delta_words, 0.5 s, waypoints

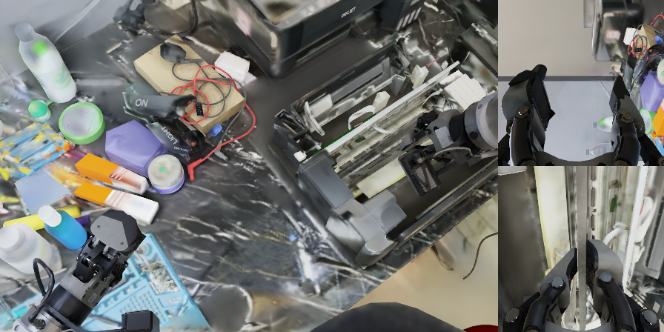R 285 818 413, -45 87 20, -51 -44 74, 8. L -164 696 221, 57 0 82, 1 100 -1, 61. Camera 947, 0 91 42, 100 0 0

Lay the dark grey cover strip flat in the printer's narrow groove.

R left 7 down 25 away 8 tipaway 0 close 8 L right 0 tipaway 0 open 1
